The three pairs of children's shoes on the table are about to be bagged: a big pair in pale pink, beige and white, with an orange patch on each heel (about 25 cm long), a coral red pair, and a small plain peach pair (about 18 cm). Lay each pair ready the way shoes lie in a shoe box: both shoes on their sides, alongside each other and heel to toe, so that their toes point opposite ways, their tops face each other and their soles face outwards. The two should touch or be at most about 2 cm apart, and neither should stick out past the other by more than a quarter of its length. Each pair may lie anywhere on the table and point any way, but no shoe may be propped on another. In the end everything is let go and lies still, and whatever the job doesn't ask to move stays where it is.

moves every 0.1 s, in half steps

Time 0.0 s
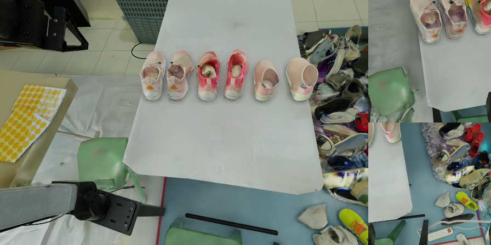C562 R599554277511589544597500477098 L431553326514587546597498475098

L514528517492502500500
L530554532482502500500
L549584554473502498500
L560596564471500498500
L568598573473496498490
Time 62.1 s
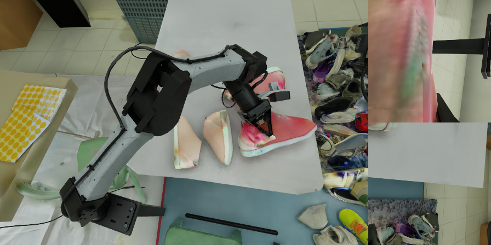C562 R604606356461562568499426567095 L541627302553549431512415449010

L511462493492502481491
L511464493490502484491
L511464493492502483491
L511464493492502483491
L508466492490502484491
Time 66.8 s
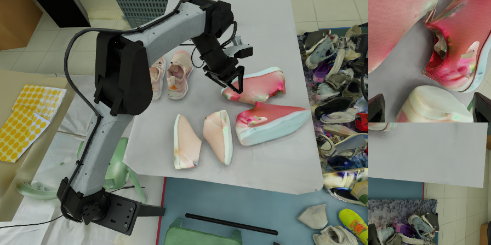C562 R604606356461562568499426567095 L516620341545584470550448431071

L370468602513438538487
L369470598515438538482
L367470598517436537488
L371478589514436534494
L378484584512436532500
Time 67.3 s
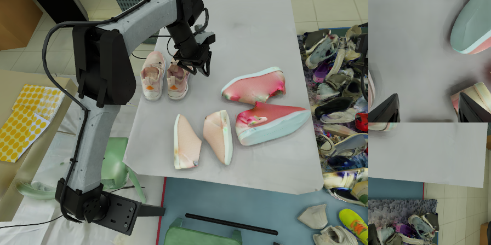C562 R604606356461562568499426567095 L493623360528595491584471454051

L396494567506440527500
L411506551501446522500
L433530528494456518500
L449548512489466515500
L466540502490478509500
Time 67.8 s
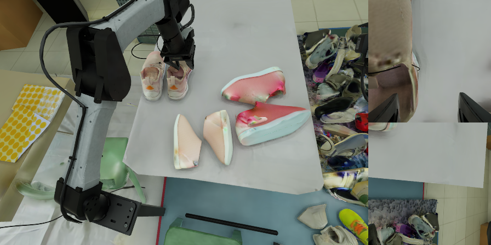C562 R604606356461562568499426567095 L481626369517599500596483479050

L477520499495488503500
L482502500496492501500
L481502498496494501500
L483500496496496501500
L483500496
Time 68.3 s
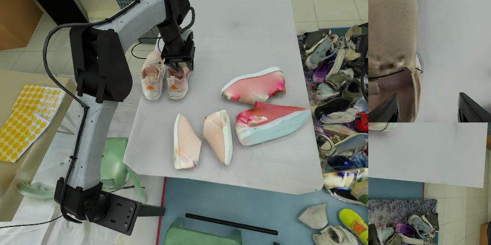C562 R604606356461562568499426567095 L481627369516599500597484482050

L483500496
L483500496496496501500
L483500496496496501500
L485500495
L487500495
L488500494
L488500494
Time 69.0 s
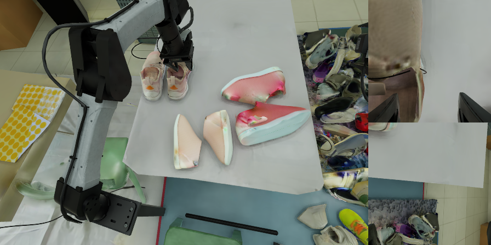C562 R604606356461562568499426567095 L480627369516599500597484483050

L491500496
L490500494
L492500494
L492500494
L490500494
L492500494
L492500494
L493500496
L492500494
L493500496
L490500494
L492500494
L490524494
L488548494
L492562494
L496566493
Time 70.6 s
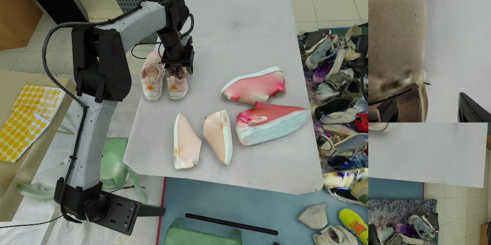C562 R604606356461562568499426567095 L480634370516599501597484483050

L500564490
L501566485492500502500
L501562485492502502500
L502566483492502502500
L500564482490502502460
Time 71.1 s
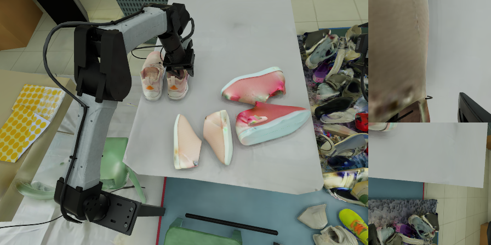C562 R604606356461562568499426567095 L480637371516599502598484484040

L498560482490502502460
L500554482490504500471
L501550479490504500488
L501550479490504500491
L501550479490504500492
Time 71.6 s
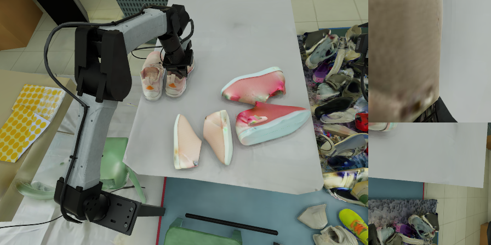C562 R604606356461562568499426567095 L479638371515599503598485486008

L501550479490506500493
L501550479490506500493
L517500486499504494493
L534450494505502487494
L567428495510490473494
L598408496515478460494
L609382502520462444494
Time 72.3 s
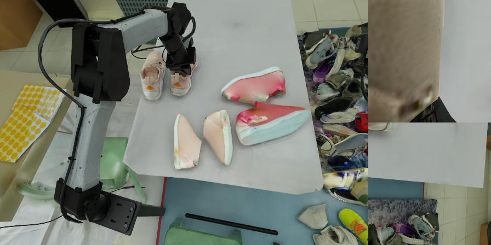C562 R604606356461562568499426567095 L485636372524597510597477492007

L599364502520448436494
L570370509519440430494
L547386510516436428494
L538420504513444431494
L533444499509450432494
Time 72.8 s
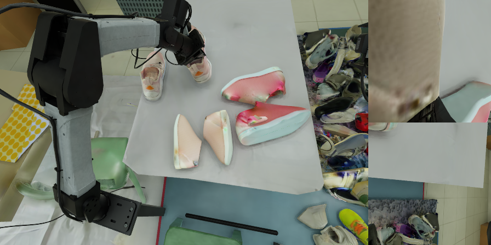C562 R604606356461562568499426567095 L497620378549577541580441514006

L528460496508458437494
L527464494508464439494
L527478494510468444494
L526494496509472449494
L519508496506476455494
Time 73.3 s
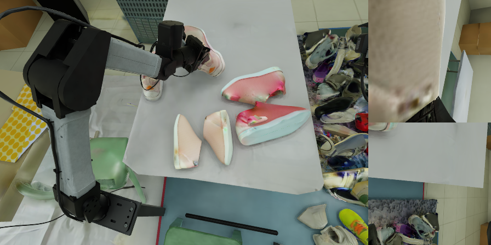C562 R604606356461562568499426567095 L502618381561546564545413520006

L511530495502478465494
L504548489497484476494
L504546491496488482495
L504524493498494490495
L506508492501496494495
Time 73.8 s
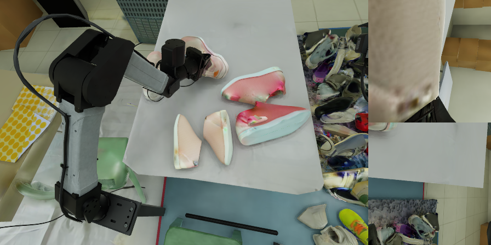C562 R604606356461562568499426567095 L502625382560535572526406524006

L508494492
L508492492
L508496492
L508496492
L508496492
L508496492
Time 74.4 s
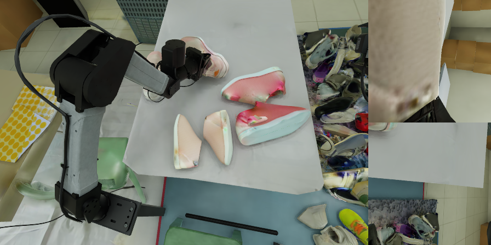C562 R604606356461562568499426567095 L502625382559534573524406524006

L508496492
L508498492
L504498493
L501498498
hold
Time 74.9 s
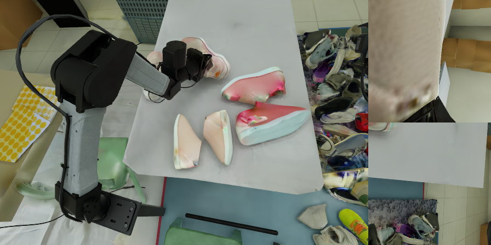C562 R604606356461562568499426567095 L503625381560533573524406523006

L500496500
L500496500
L500494500
L500496500
L500496500
L500496500
L500496500
L500496500
L500496500
L500496500
L500496500
L500496500
L495498497503498497495
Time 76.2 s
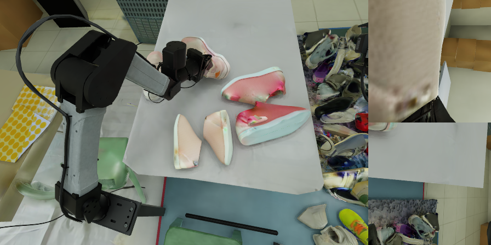C562 R604606356461562568499426567095 L503625380560533573525406522006

L492500494505496495495
L490506490507494494495
L487514487504492493495
L484520485503492493495
L484526485500492492495
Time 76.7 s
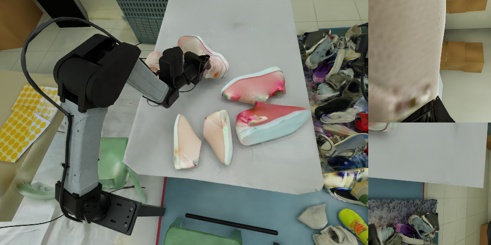C562 R604606356461562568499426567095 L501624378559524577520403514006

L485524487500490492495
L487522487500490492495
L490526490498492492495
L493530496499494494495
L493534497493496497495
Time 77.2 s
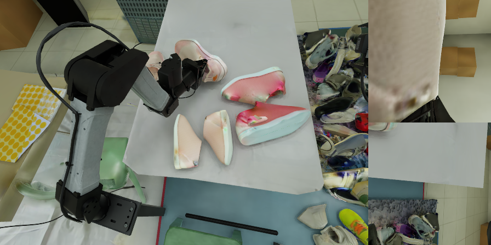C562 R604606356461562568499426567095 L499627376557519580515402512006

L493534496490498502495
L496494499494498501495
L499460502
L494456501493498504521
L491462496491498506521
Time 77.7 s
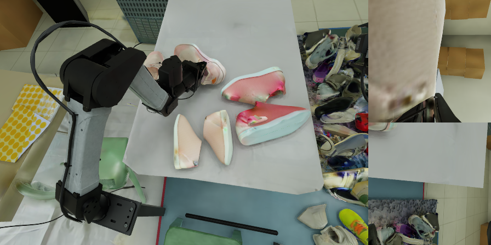C562 R604606356461562568499426567095 L498628375556526579519403518018

L489468496490498509523
L488482493486498511510
L489482496484498512512
L490474502486498511508
L494466508490498510512
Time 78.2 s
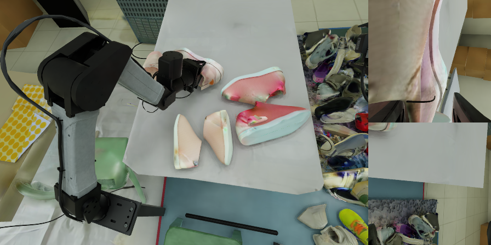C562 R604606356461562568499426567095 L496630372552543574530410531044

L500458516494498510508
L503454520494496510513
L503452522494496510510
L503452522494496510518
L505452523496496507514
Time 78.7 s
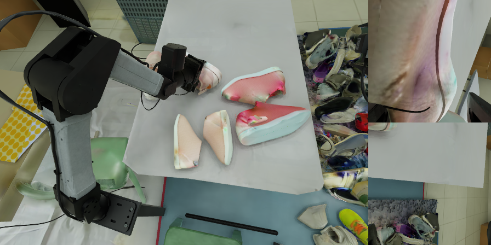C562 R604606356461562568499426567095 L495632371546558567540419543069

L508448525496496507520
L508444525496496507514
L496440507499498504507
L485438489502498501500
L476428477
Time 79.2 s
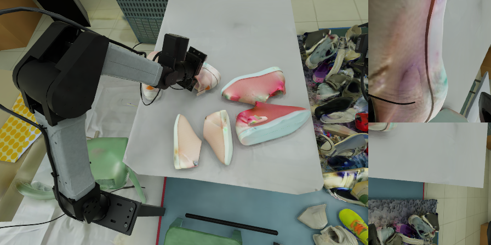C562 R604606356461562568499426567095 L494628371542565563545424547085

L470430466
L461422480499500506500
L454410496496506511500
L445452509486520528500
L436486527478532540500
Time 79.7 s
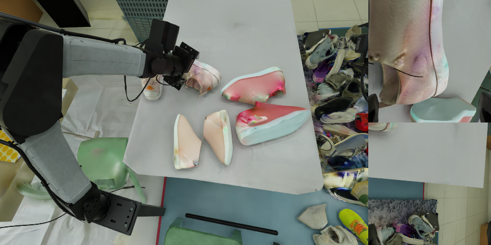C562 R604606356461562568499426567095 L486620364537574556554434552085

L436490533476546549483
L436498535477556552483
L432500534475566553477
L427498537475570553485
L425502538478572548489
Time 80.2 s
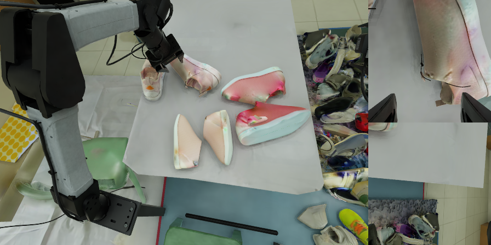C562 R604606356461562568499426567095 L471619368518596521590475536054

L424508536480572546495
L427518529480566539500
L430524526483558535500
L441534520485544526500
L452540513488534521500
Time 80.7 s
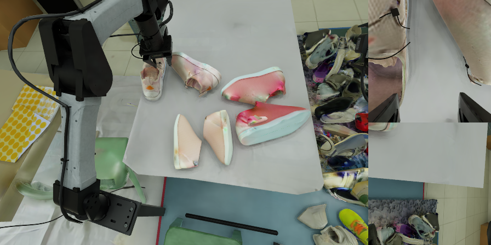C562 R604606356461562568499426567095 L461622372503600505600497502051

L465530508493518514500
L474516502494508508500
L480504503
L482500502
L482504502497496503500
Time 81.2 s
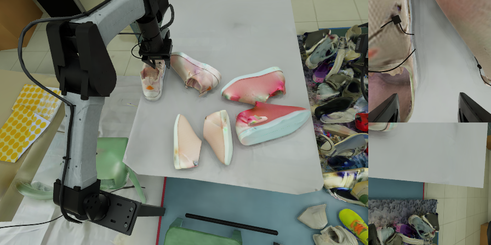C562 R604606356461562568499426567095 L459625373499600503600502491051

L482508500497494503500
L482508500497494503500
L481508498497494503500
L483508496495494503500
L483508496495492503500
L483508496495492503500
L483508498496492501500
L483508498496492501500
L483508496494492501500
L483508496494492501500
L483508496494492501500
L483508498496492501500
L483508498496492501500
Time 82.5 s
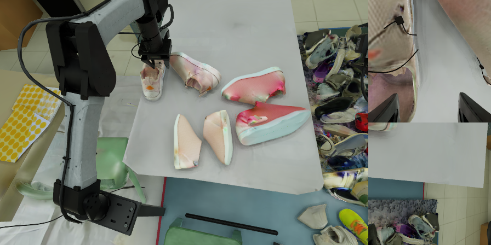C562 R604606356461562568499426567095 L458625373498600503600502491051

L487508497496494501500
L490508494494494501500
L490508494494496501500
L491506498496496501500
L491506498
L491504498
L491504498496494501500
L487522507496494501500
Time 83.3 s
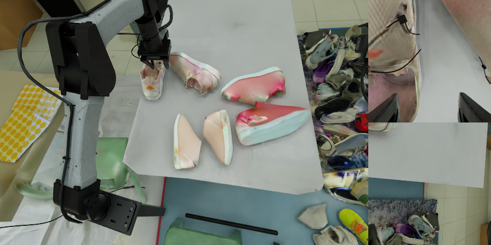C562 R604606356461562568499426567095 L458626373498600503600502491051

L484538520
L480554527
L476560528
L478564511494498501500
L479578499494498501500
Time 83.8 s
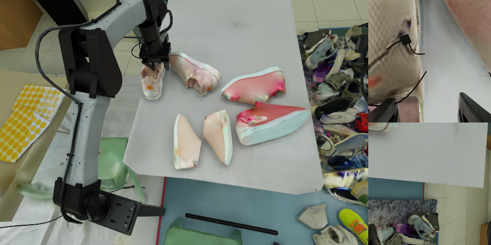C562 R604606356461562568499426567095 L456632376497600502600503493050

L480586494492498502500
L480594492490498502500
L480598492490498502500
L479602490490498502500
L479602490488498503460
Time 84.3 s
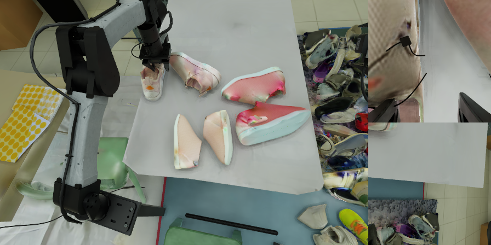C562 R604606356461562568499426567095 L455633376497600503600504493040

L479602490487498505460
L488598493487500499470
L496598491487502499487
L492596492488502501492
L492596492488502501494
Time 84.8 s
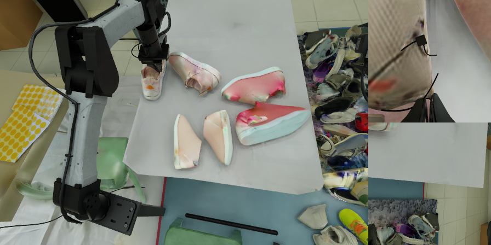C562 R604606356461562568499426567095 L454633376497600503600503494005

L492596492488500501495
L492596492488500501500
L492596492488500501500
L486548493493498497496
L483502496499494494496
L463486472497488486496
L445468447493480479496
L449450413493484469497
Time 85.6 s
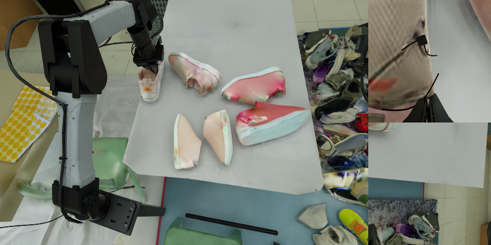C562 R604606356461562568499426567095 L450632372504600503600496498004

L465430393497490462497
L499418379505502452497
L531406384515512439497
L544416379516518428497
L543432375513518423497
